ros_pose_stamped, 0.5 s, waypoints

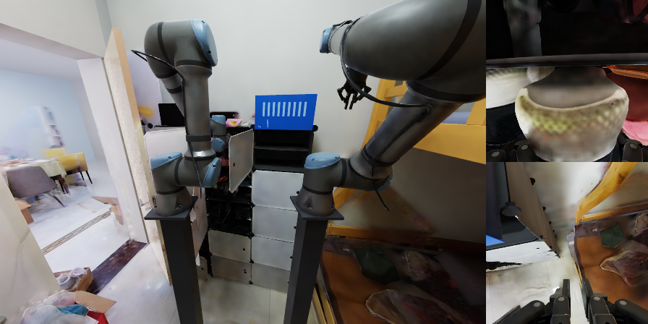R 224 -518 427, 31 -13 -94, -37 -93 0, 16. L 541 71 224, 97 -23 -4, 23 97 0, 67. Camera -562 6 387, 95 0 -30, 0 -100 0
right_pose: {position: {x: 0.2239, y: -0.5177, z: 0.4272}, orientation: {x: 0.967, y: -0.188, z: 0.169, w: 0.033}}
right_gripper: {position: 0.0161}
left_pose: {position: {x: 0.5406, y: 0.0714, z: 0.2244}, orientation: {x: 0.084, y: 0.715, z: -0.080, w: 0.690}}
left_gripper: {position: 0.0674}

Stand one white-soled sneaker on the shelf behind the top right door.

right_pose: {position: {x: 0.2239, y: -0.5177, z: 0.4272}, orientation: {x: 0.967, y: -0.189, z: 0.169, w: 0.034}}
right_gripper: {position: 0.0159}
left_pose: {position: {x: 0.4122, y: 0.1008, z: 0.2926}, orientation: {x: 0.118, y: 0.815, z: -0.080, w: 0.562}}
left_gripper: {position: 0.0275}
